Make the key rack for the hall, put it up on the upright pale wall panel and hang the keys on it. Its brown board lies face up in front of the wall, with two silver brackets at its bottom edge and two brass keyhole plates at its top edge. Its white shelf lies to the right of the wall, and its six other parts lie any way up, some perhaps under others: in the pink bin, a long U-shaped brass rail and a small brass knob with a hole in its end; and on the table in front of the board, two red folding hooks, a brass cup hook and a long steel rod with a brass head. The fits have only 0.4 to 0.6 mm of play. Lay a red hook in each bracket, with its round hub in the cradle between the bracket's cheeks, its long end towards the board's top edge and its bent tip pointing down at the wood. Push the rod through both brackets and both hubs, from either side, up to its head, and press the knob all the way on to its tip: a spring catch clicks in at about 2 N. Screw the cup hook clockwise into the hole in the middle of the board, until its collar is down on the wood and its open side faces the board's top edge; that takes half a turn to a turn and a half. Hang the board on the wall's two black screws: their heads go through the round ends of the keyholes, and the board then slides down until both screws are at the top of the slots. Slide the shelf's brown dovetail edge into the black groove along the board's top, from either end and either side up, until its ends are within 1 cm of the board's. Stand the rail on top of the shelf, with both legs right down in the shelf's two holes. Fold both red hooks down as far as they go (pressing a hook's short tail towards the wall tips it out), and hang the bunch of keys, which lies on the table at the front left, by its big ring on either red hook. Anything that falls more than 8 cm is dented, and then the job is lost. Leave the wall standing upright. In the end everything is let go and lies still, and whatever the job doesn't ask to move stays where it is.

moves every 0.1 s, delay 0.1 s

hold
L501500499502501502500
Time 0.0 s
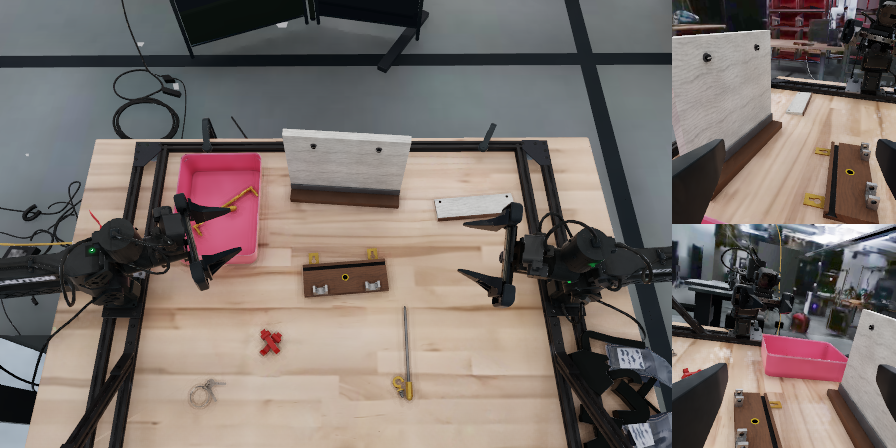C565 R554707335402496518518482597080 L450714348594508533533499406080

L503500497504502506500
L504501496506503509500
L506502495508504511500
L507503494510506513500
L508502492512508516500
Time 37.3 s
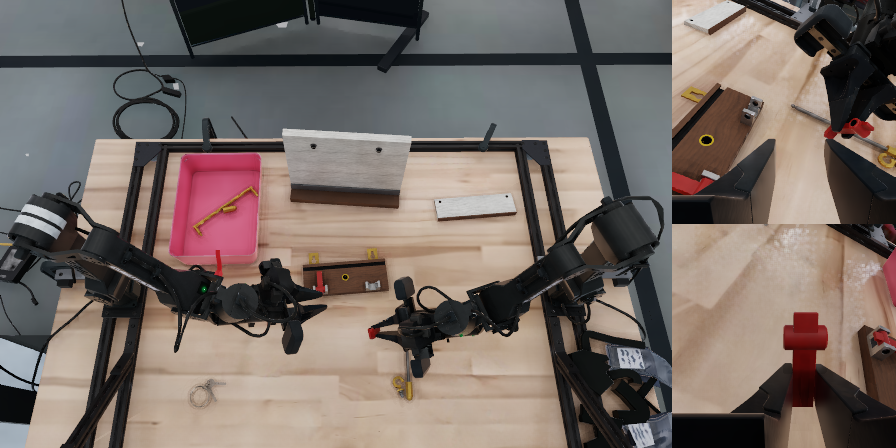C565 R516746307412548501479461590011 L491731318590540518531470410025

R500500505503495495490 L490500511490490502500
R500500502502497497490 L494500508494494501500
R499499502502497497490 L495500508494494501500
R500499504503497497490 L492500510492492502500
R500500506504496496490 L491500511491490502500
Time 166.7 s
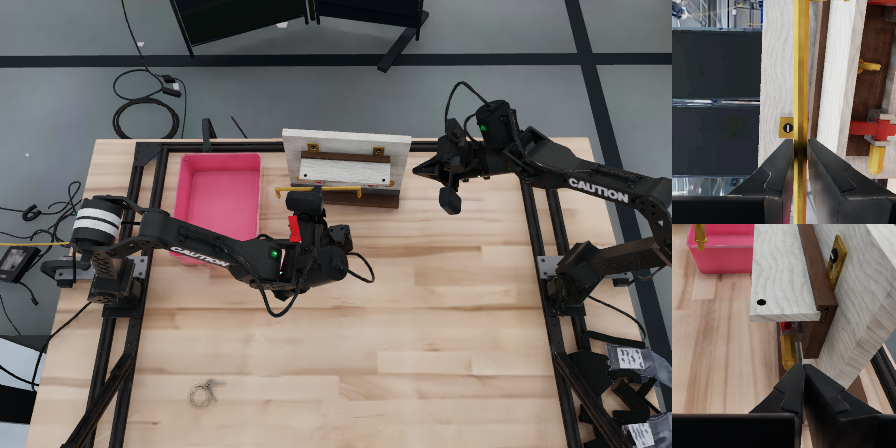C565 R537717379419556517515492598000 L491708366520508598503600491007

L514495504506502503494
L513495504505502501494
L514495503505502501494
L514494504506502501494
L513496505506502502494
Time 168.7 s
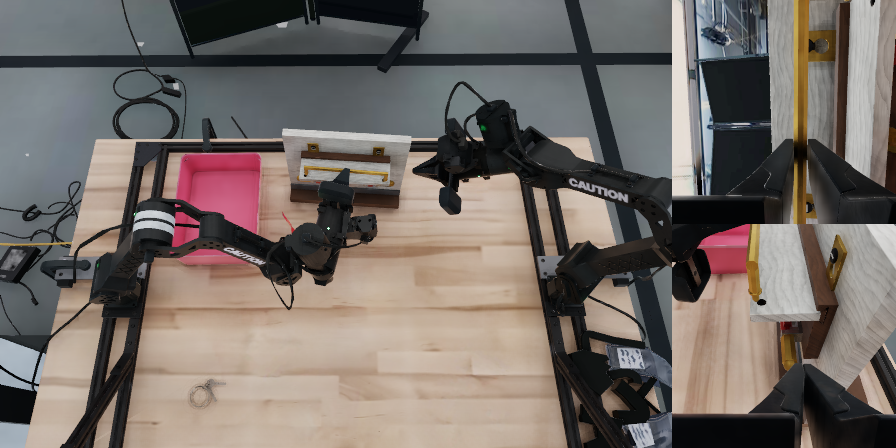C565 R537717379419556517515492598000 L503709375525493597498600507007

hold
hold
L500500501
L499501502
L498501502500499499494
L498501502499498499494
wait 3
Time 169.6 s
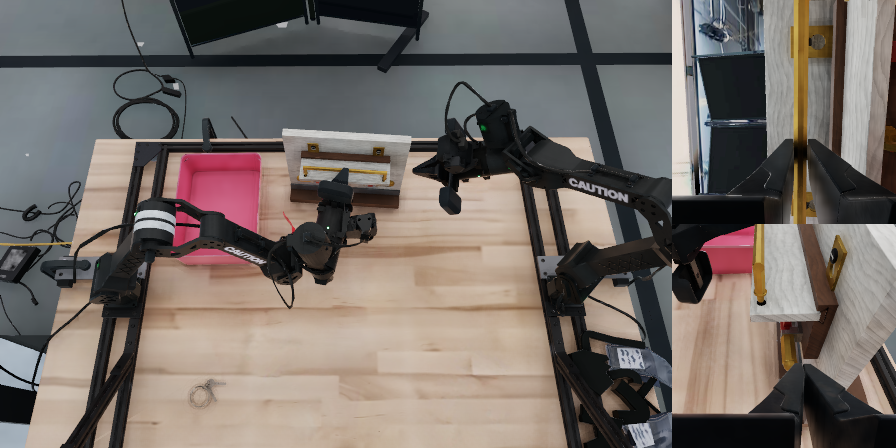C565 R537717379419556517515492598000 L502710376523494597499600506007

hold
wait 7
L500502500
L500504500
L500504500
L500505500
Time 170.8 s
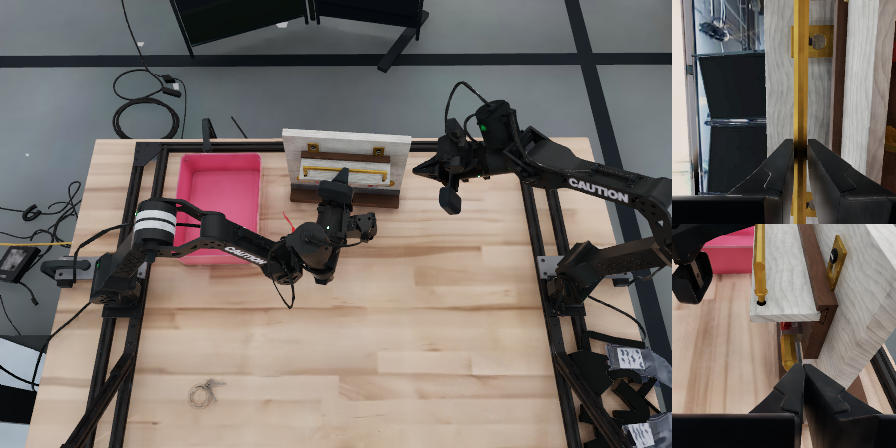C565 R537717379419556517515492598000 L502710376523494597499600506007

L500505501
L500505500
L500505500
L500506500
L500505500
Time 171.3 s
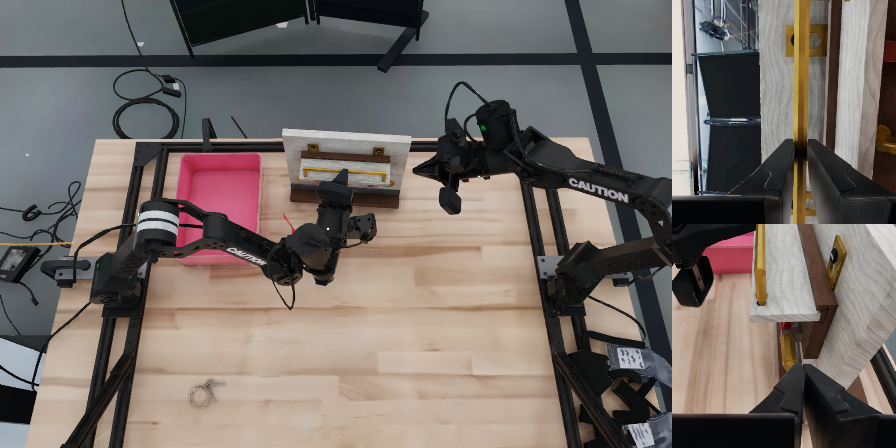C565 R537717379419556517515492598000 L502711376523494597500600506007

L500500500
L500500500500500500494
hold
hold
hold
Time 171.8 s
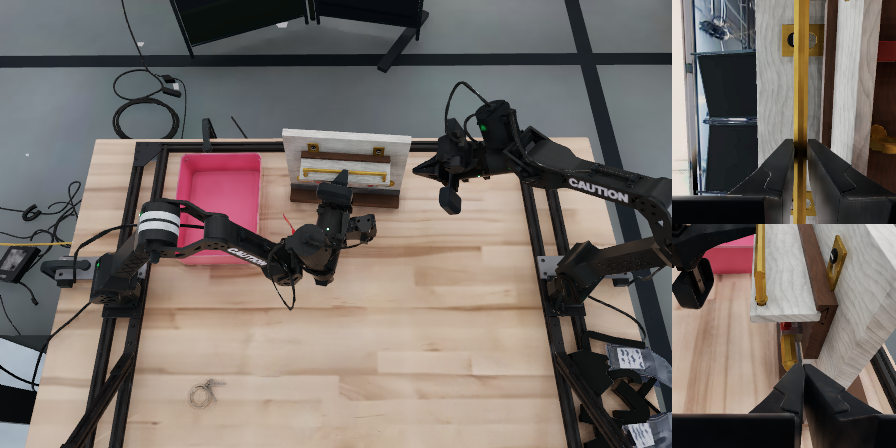C565 R537717379419556517515492598000 L502711376523494597501600506007

hold
L500502500
L500503500
L501502500500500501494
L501502500
L500502500
hold
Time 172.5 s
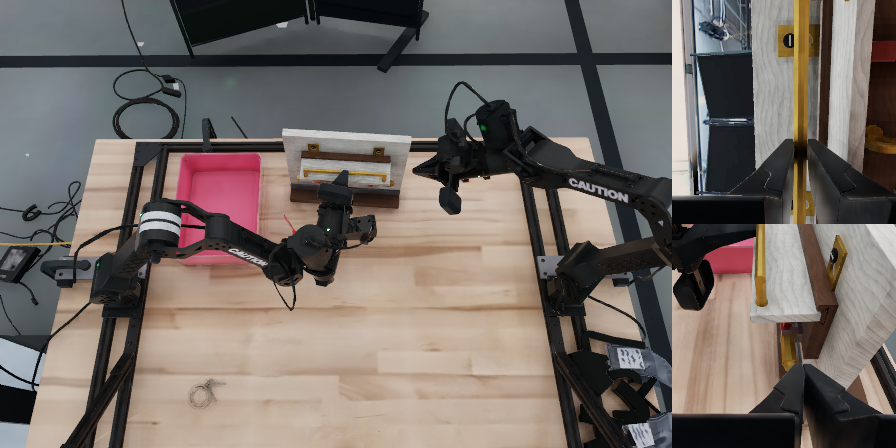C565 R537717379419556517515492598000 L502712376523494597500600506007

hold
hold
L500501500499499501514
L500501500500500501513
L500501500500500500510
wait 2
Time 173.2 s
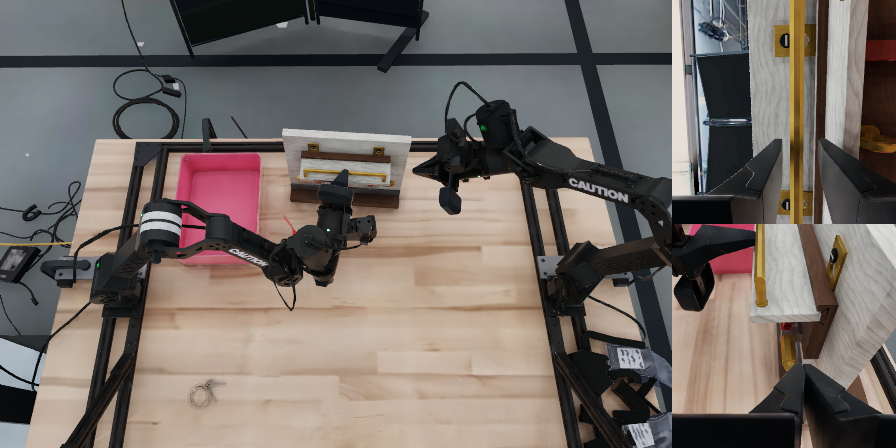C565 R537717379419556517515492598000 L503713376523494597499600506018

hold
hold
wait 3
R497503495504500498500 L499501495500504500500
R494505492508501496500 L498500489500509501500
R493506490510502495500 L498501486500512501500
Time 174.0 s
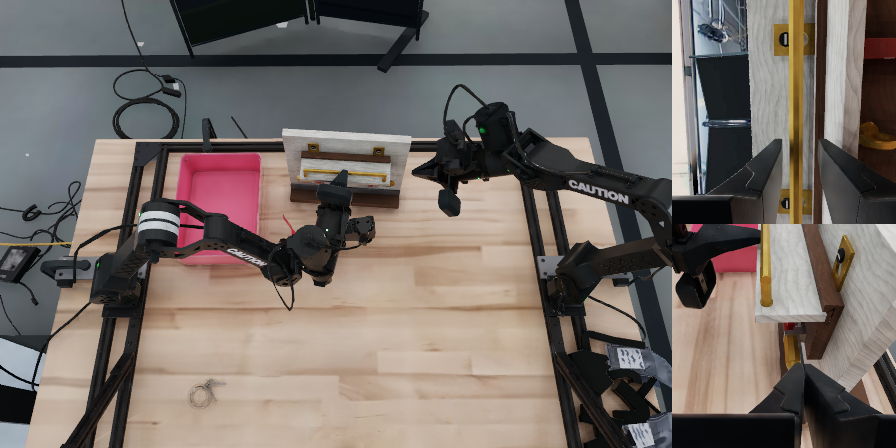C565 R535718378420557520515486598000 L502713375528495596499600506018

R493505490510503495500 L499501486501512501500
R492506490510503495500 L497502487500511501500
R493506491510503495500 L497503487500511501500
R493505491510502495500 L495505492499509501482
R493506490510502494500 L494509495498507502482
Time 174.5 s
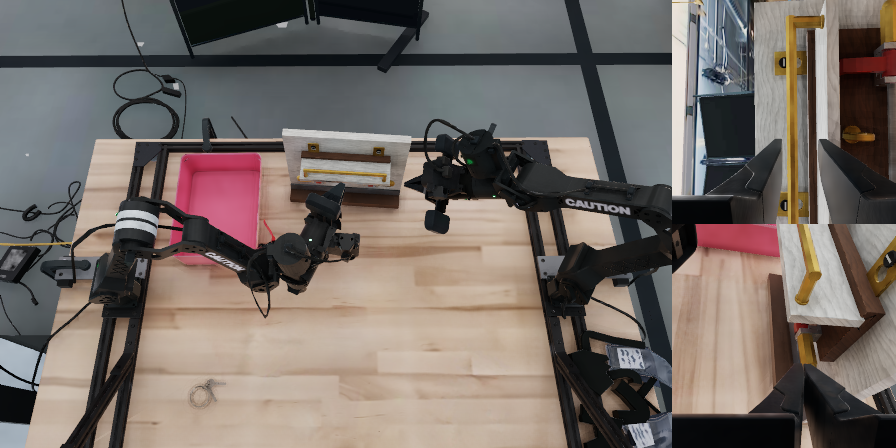C565 R532721373427559534517468593000 L500714368546496589498600506009

R492506492511503494500 L494511499496504502492
R491507492511503494500 L494513502496502502500
R491507493513503493500 L494512503496501502500
R491508494514504493500 L494512504496501502500
R490508496515504492500 L494512505496501502500
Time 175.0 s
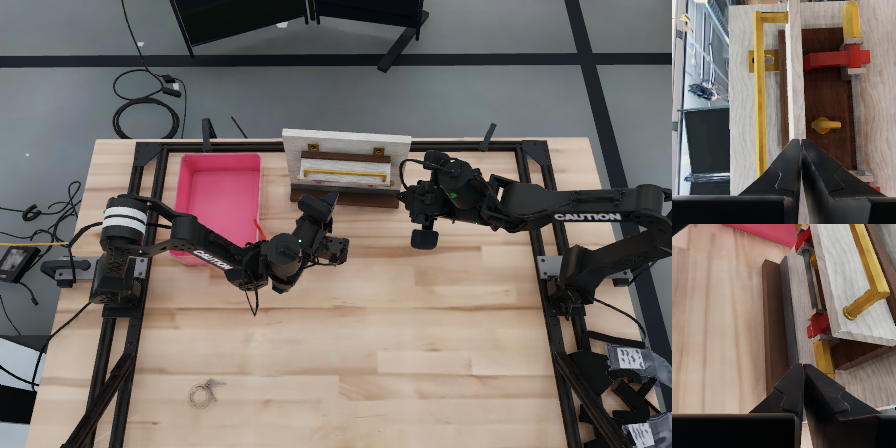C565 R528724369435559549515447583000 L497719369549503587495600499000

R490508497515504492500 L494512504496501502500
R490509498515503491500 L494511504496500502500
R490508500516503491500 L494512504496500502500
R490508502516504491500 L494512504496501502500
R490509503516504492500 L494512504496501502500
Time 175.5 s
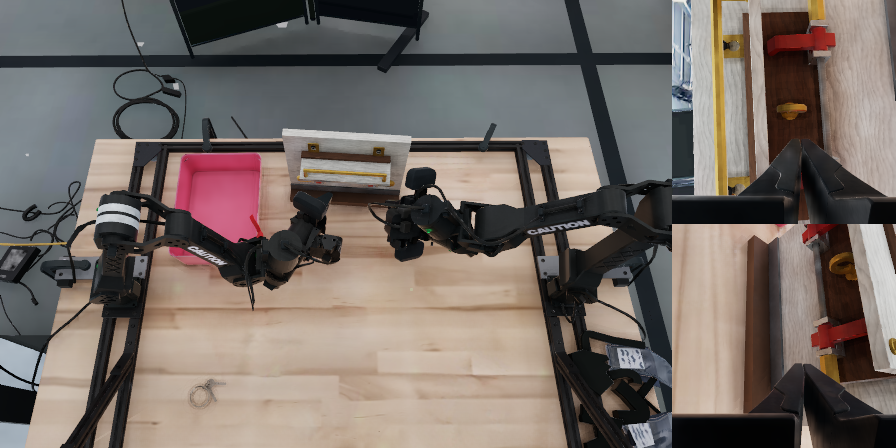C565 R523728368447551567509424565000 L494725371549511586492599492000

R490508504516504492500 L494512504497500502500
R490507504516503492500 L495512503497500502500
R494505503510502494500 L496507502
R495505503509502495500 L496507502497501501500
R494505503510503495500 L496507503
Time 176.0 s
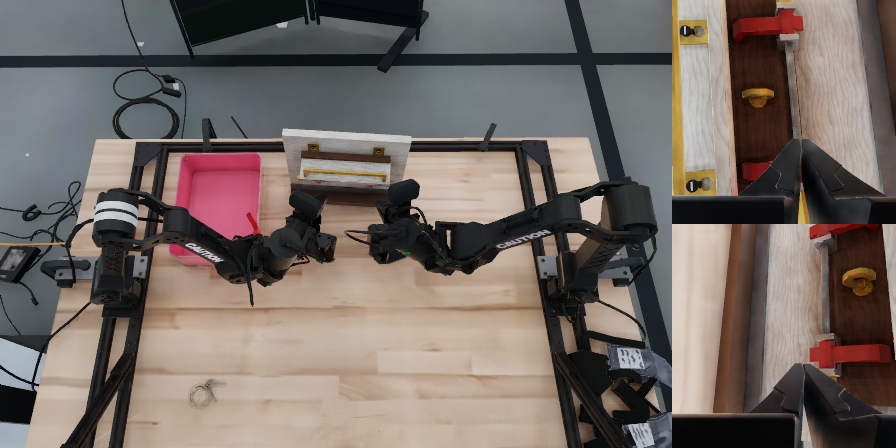C565 R519732370455541580502412547000 L492729372550517585489599487000

R493504503510503495500 L497508503497500501500
R494504503509502495500 L497508503
R495505503509502495500 L496507503498500502500
R495504503509502496500 L497506503
R495503502507501496500 L498505503498500501500
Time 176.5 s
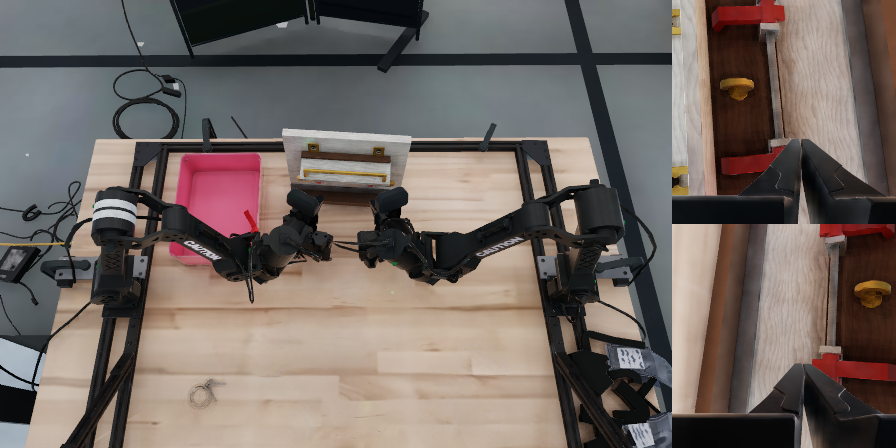C565 R516734372461530587495405530000 L490733374549521584487598483000

R497502503505501497500 L498503503
R498502504504501498500 L499503504
R498501505503501499500 L499502505
R498501505503501498500 L500502504499501500500
R498501505503501498500 L499502504
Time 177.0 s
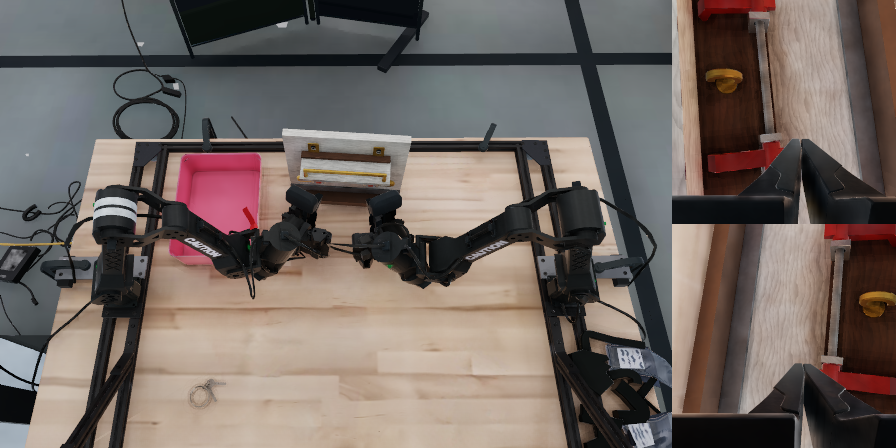C565 R514735373463525589491403524000 L489734376549522584487597482000

R499501504503501499500 L499502503
R500501503 L500501504
R501501504 L500500504
R501500505 L500500505
R500501505 L500500505
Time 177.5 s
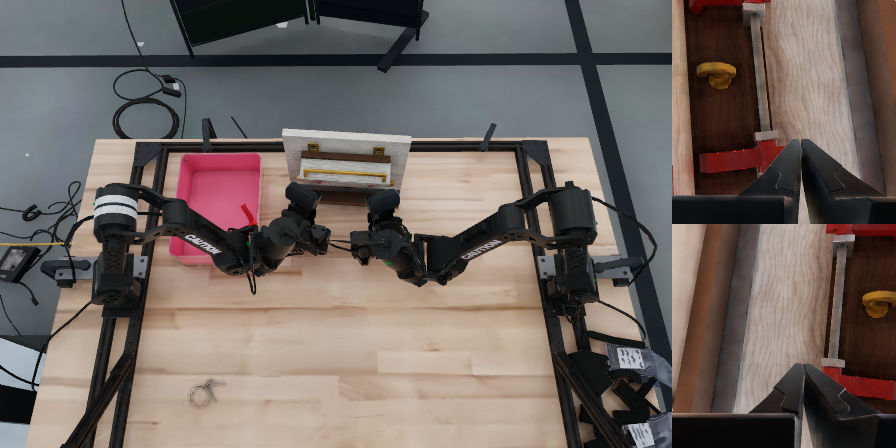C565 R514735375464523590491403522000 L489735377550523584487597481000

R500500505 L501500505
R500500504 L501500504
R500500502 L500500502
hold
hold
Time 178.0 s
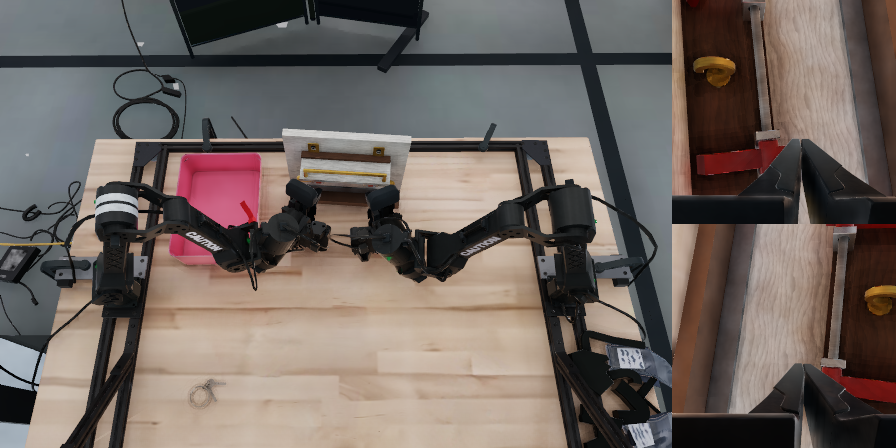C565 R514735377464523590491403522000 L489735379550523584487597481000

hold
R500500502 L500500502
R501500504 L500500504
R501500505 L501499505
R501500504 L501500504
R501499505 L501499504
R501499505 L501499504
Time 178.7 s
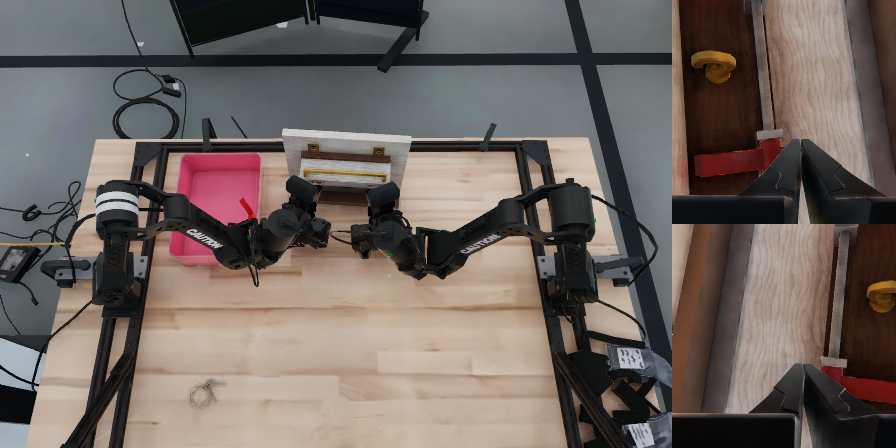C565 R515735379464524590491403522000 L489735381550523584487597481000

R501499505 L501500504
R500499504 L501500503
hold
hold
hold
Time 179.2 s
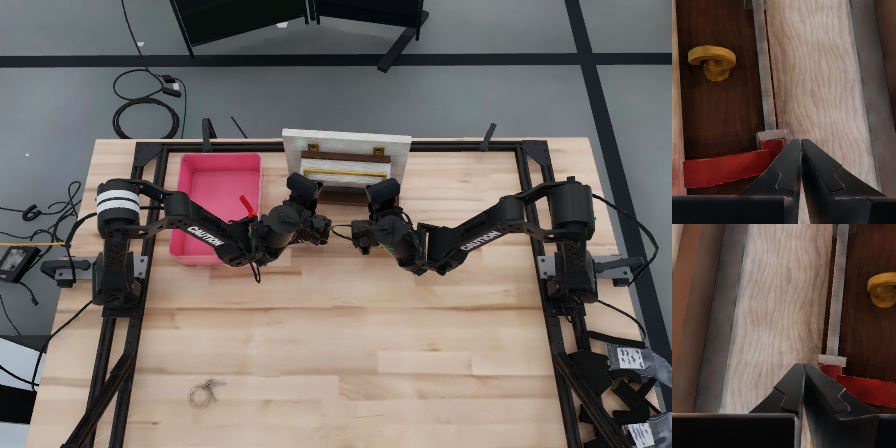C565 R515735381464524590491403522000 L489735382549523584487597481000

hold
hold
hold
R502500495 L498501495
R504501489 L497501489
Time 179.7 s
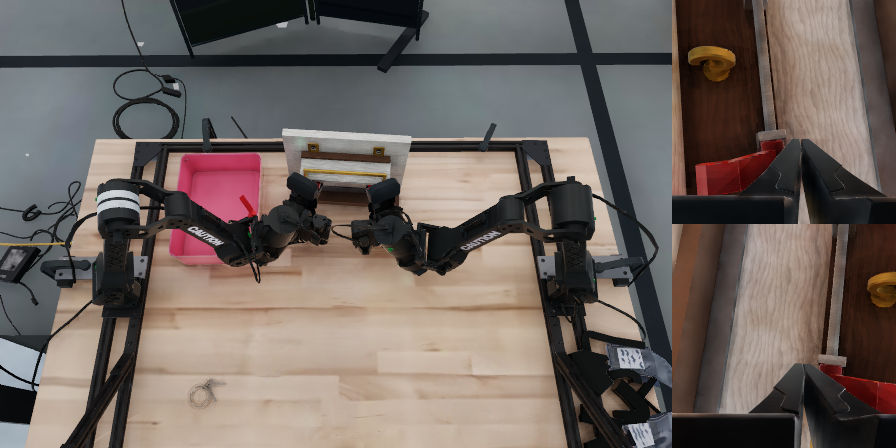C565 R515735380464524590491403522000 L489735382550523584487597481000

R505502485 L496502485
R505503486 L496501485
R506502487 L495500487
R507502487 L495498487
R506500489500500500530 L497493489499500501540
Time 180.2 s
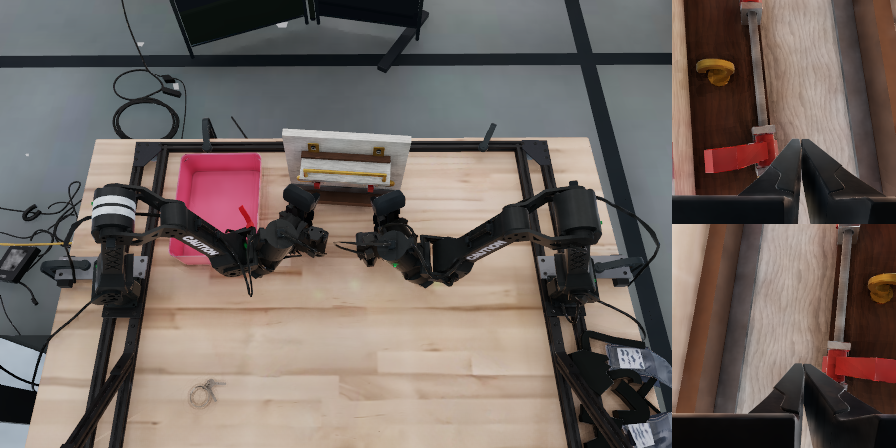C565 R518736373464523590491403521000 L487735375550523584487597481000

R506500492500501500530 L497489492499499501540
R506500493500500500523 L497486494500499500540
R505500496 L498490495500500500521
R504500497 L499490498500500500508
R503500497 L500490500
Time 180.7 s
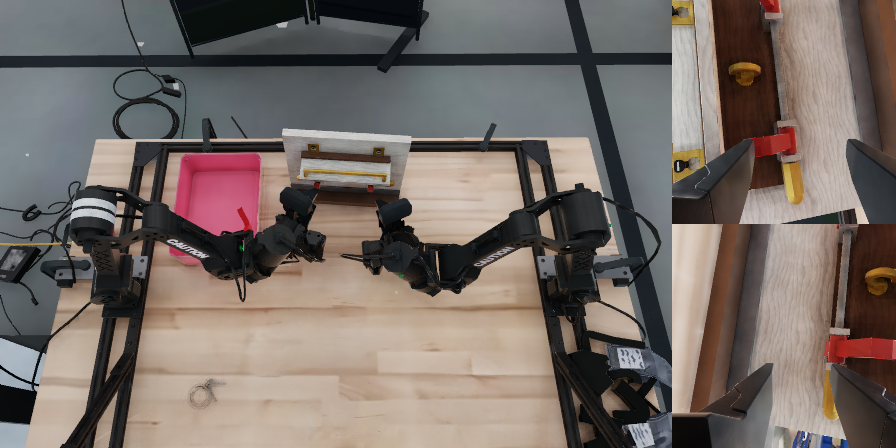C565 R520736370464523590491403521030 L487730372549524584485597481049

R503499497 L500488500
R503499497 L499488500
R503499498 L499490500
R503500498 L499491501
R503500498 L500492500
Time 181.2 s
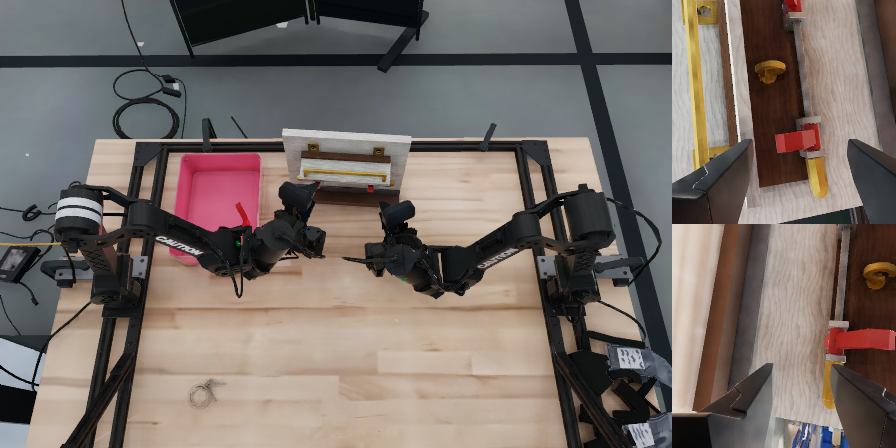C565 R521736369464523590491403521030 L487724372549524584486597481049

R502500498 L500493500
R503500497 L500497500
R504500496
R504500497
R504500497
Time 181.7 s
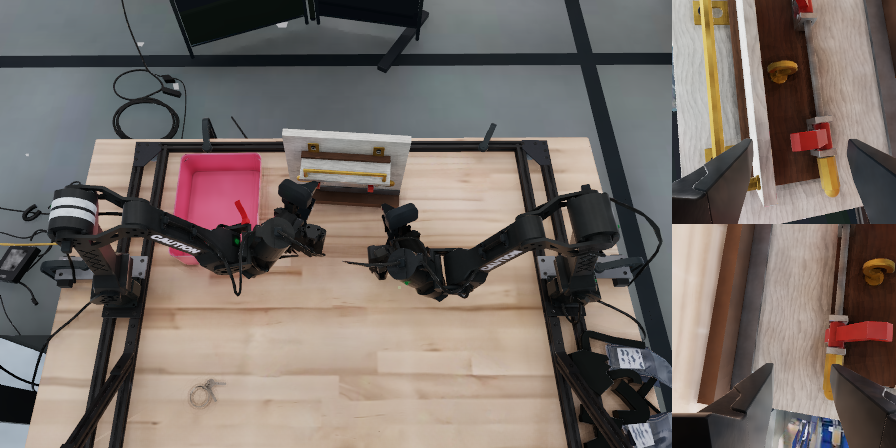C565 R523736367464523590491403521030 L487723372549524584486597481049

R504500497
R504500497
R503500497
R504500497
R504499497
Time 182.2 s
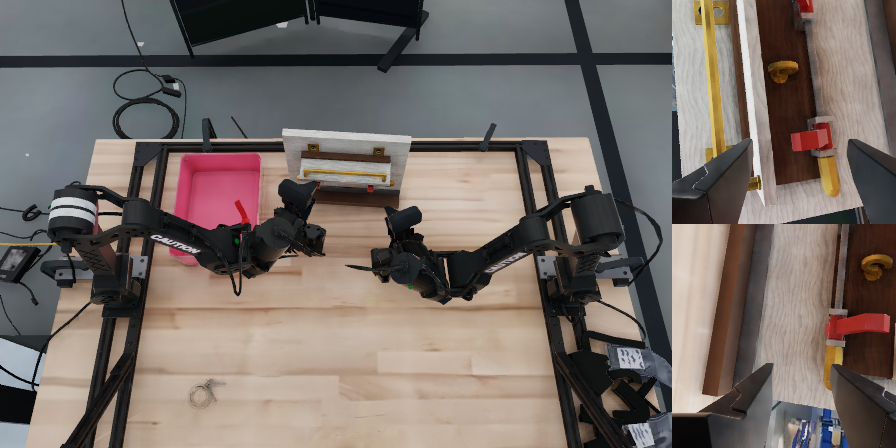C565 R525736366464523590491403521030 L487723372549524584486597481049

R504500497
R503499497
R504499497
R503500498
hold
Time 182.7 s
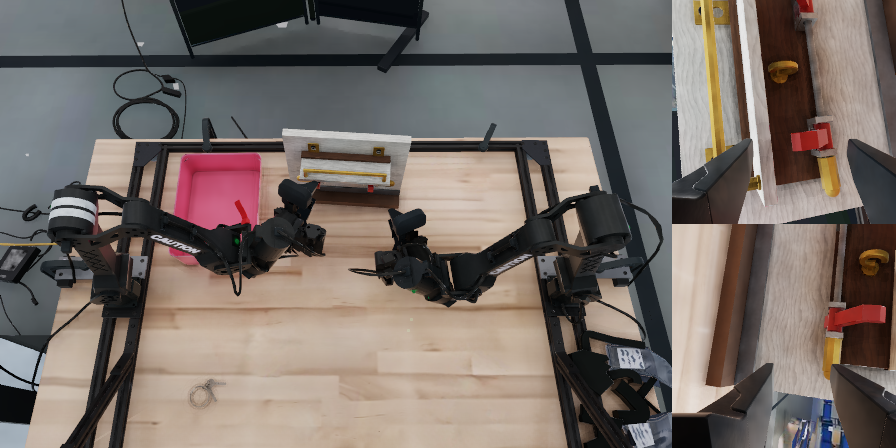C565 R526735364464523590491403521030 L487723372549524584486597481049

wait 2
L501500497500501500500
L505503490499504502500
L509507480498509505500
L514511470497513508500
L516514460496517510500
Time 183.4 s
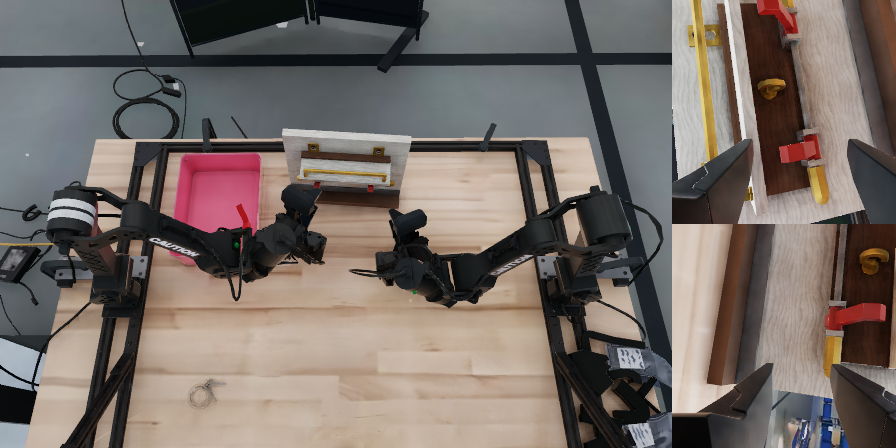C565 R526735364464523590491403521030 L490725365556529578478595480049

L515517450495520513500
L511520441495522515500
L507523434494524517500
L499524429494525519500
L491524424493527521500
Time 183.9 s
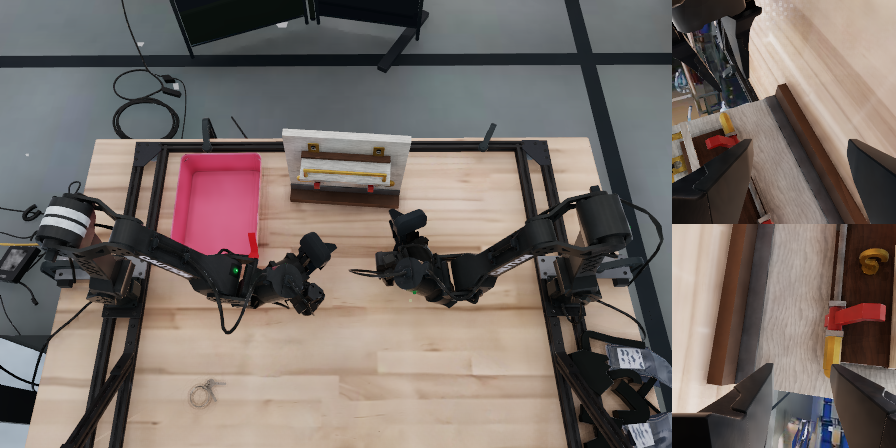C565 R526735364464523590491403521030 L494736336569553549446583486049

L480525424494527522500
L469524425494526523500
L460522429495525524500
L452518434495525525500
L445515442497524525500
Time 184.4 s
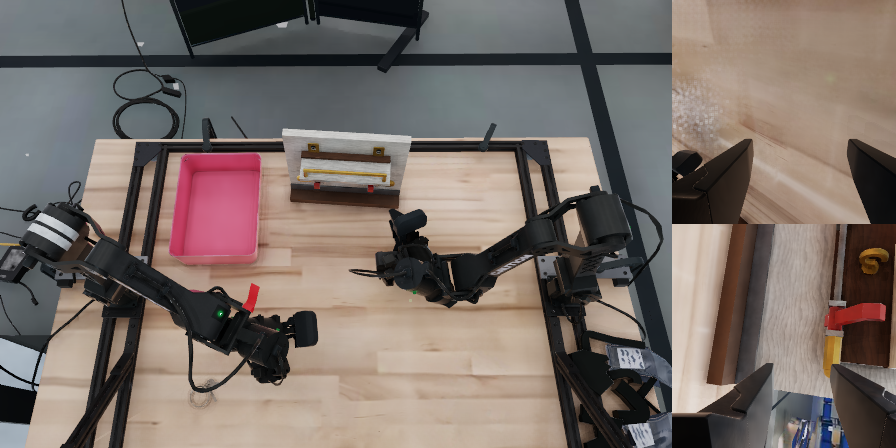C565 R526735364464523590491403521030 L477747299554583513416554510049

L440511450498522524500
L439507460499519523500
L439504467500517522500
L442500475500515520500
L447498483501513518500
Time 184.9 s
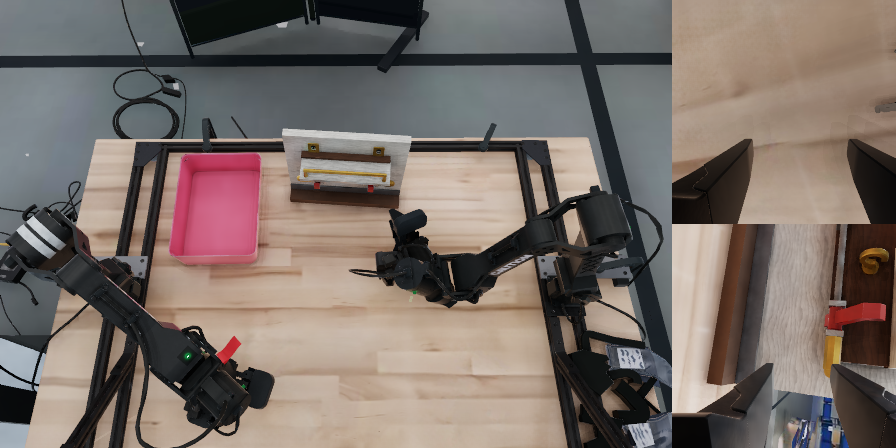C565 R526735364464523590491403521030 L448750280520598500409519538049

L454496488501510515500
L463495492502508512500
L473496495501506509500
L485497497501503505500
L494499499
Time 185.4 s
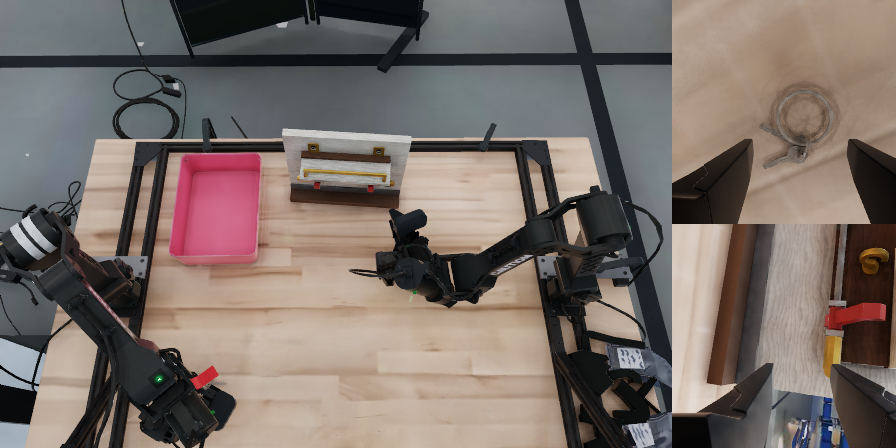C565 R526735364464523590491403521030 L431748276500600500413500549049

hold
hold
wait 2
L500505501
L501509501
L501512501
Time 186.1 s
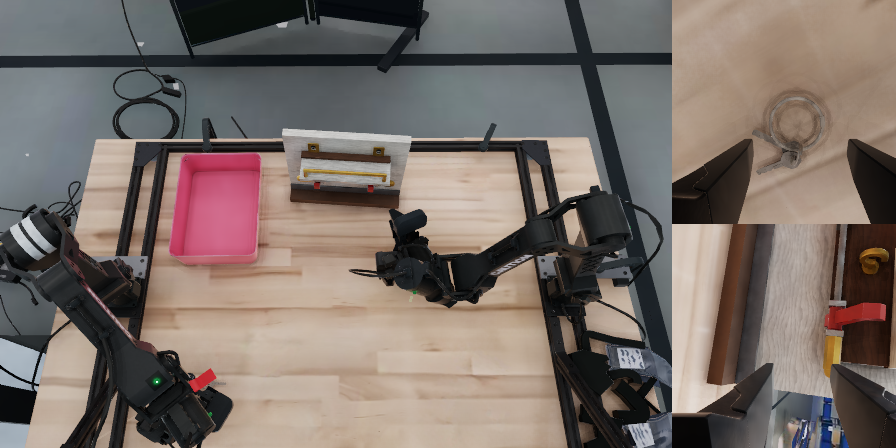C565 R526735364464523590491403521030 L431750276500600501413500549049

L501512500
L500512500
L501512500
L501507501
L501506501
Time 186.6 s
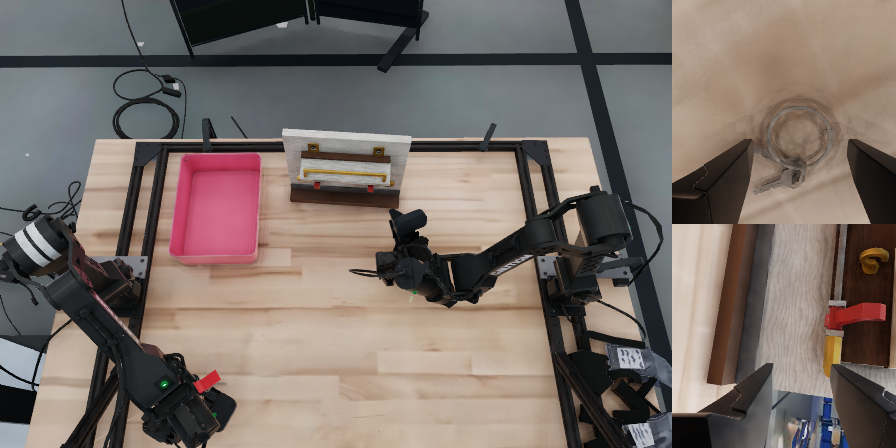C565 R526735364464523590491403521030 L431755277500600501412500548049

L500507500
L500507500
L500504500
L500503500
L500504500
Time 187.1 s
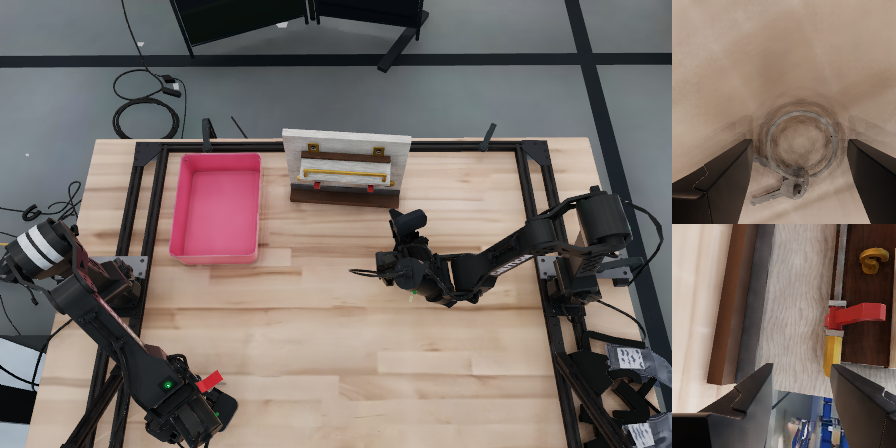C565 R526735364464523590491403521030 L431758277500600501413500548049

L500505500
L500506500
L501503500
hold
hold
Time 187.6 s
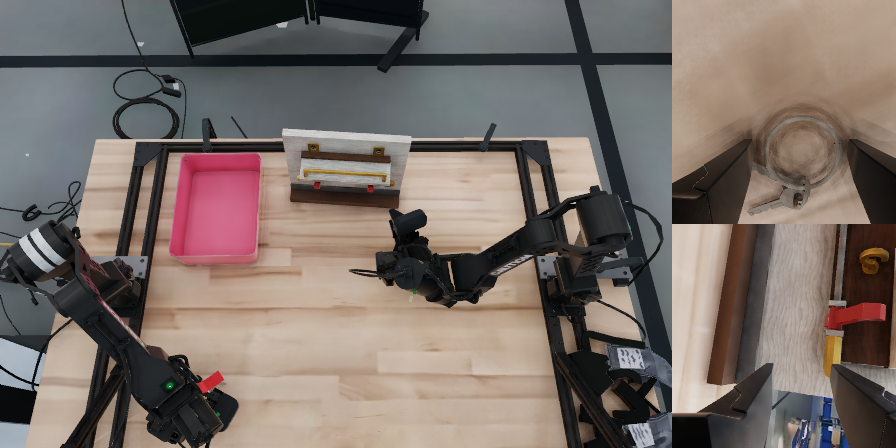C565 R526735364464523590491403521030 L431759277500600501413500548049

hold
L500501500499501500460
L500501500500500500460
L499500500500500500462
L500500500500500500462
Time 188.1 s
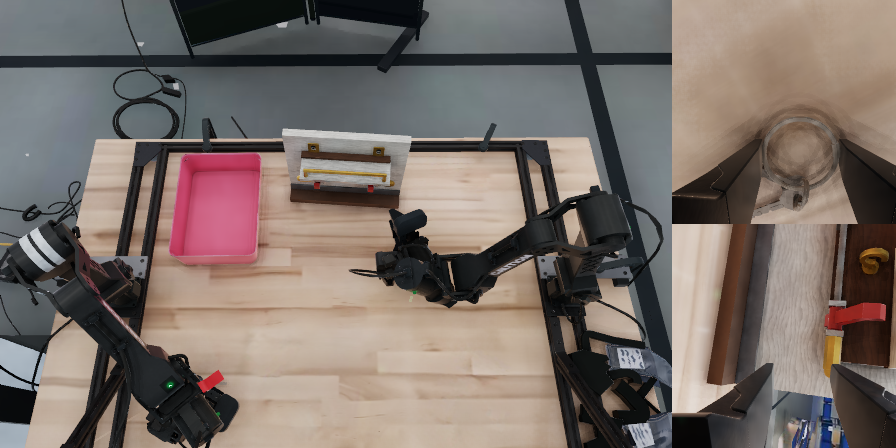C565 R526735364464523590491403521030 L432759277501600500413501549039

L500500501500500501462
hold
hold
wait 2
L500486500
L499472500
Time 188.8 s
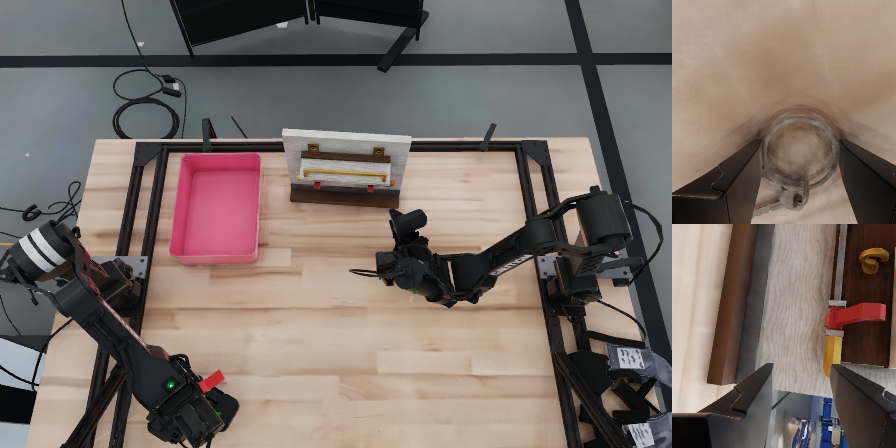C565 R526735364464523590491403521030 L432758276500600500413500549039

L499463500
L500462500
L501476499
L501492500
hold
